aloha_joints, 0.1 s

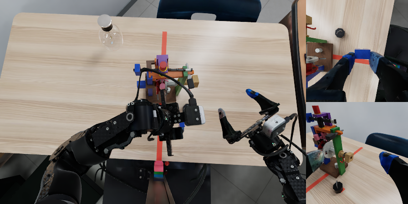R joints -26 53 -7 89 33 26 39, 277 -203 230, 81 59 0, 59 -81 -1, 92. L joints -29 -17 49 113 -45 -19 88, 208 -55 204, 7 -51 -86, -99 -15 2, 23. Camera 143 19 762, 22 1 -98, 6 -100 0
[-0.512, -0.289, 0.859, 1.976, -0.784, -0.329, 1.536, 0.25, -0.456, 0.927, -0.125, 1.545, 0.570, 0.459, 0.676, 1.00]

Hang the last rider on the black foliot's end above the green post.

[-0.699, -0.301, 0.882, 1.941, -0.923, -0.281, 1.539, 0.00, -0.456, 0.927, -0.125, 1.545, 0.570, 0.459, 0.676, 1.00]
